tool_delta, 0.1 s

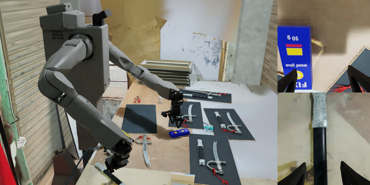R -134 859 1192, -31 87 39, 78 -1 63, 51. L 254 852 1693, -1 100 -1, -35 1 94, 77. Camera 914, 0 34 94, 100 0 0

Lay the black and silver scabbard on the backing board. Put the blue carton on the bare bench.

R500500500500500500501 L493449500498491510501
